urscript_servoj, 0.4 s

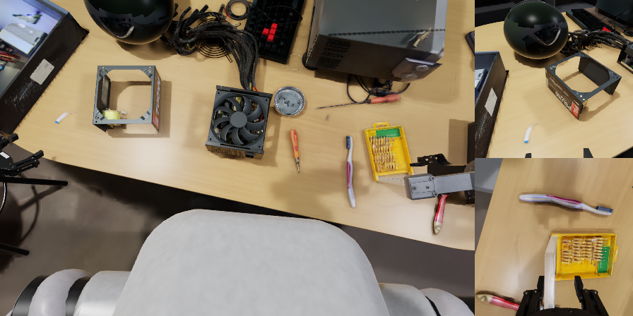R joints -73 64 63 -123 -4 -4 76, 239 -391 124, 13 17 -98, 97 17 16, 40. L joints 63 45 -57 -91 -39 4 -65, 254 524 141, 70 -41 -59, -49 -87 2, 70. Camera 120 25 834, 19 1 -98, 5 -100 0
servoj([-1.2679, 1.1096, 1.0928, -2.1417, -0.0715, -0.0683, 1.3210]) # right
rq_move(111) # right
servoj([1.0937, 0.7901, -0.9984, -1.5834, -0.6779, 0.0687, -1.1407]) # left
rq_move(0) # left

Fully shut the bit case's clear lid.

servoj([-1.2720, 1.3394, 1.0703, -2.0237, 0.0127, 0.0335, 1.3677]) # right
rq_move(135) # right
